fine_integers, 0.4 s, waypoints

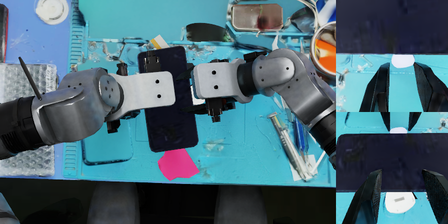R 224 -12 24, -11 82 -57, 99 14 0, 44. L 212 66 21, 4 -23 -97, -99 -14 0, 25. Camera 146 1 715, 7 2 -100, 0 -100 -2
22376,-1207,2391,-15029,-17293,-7939,4392,21198,6601,2145,22486,-19458,2714,2550

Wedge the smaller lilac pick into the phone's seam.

22177,-1374,2091,-15217,-17235,-7740,4490,21271,5959,1969,22294,-19286,3124,1339
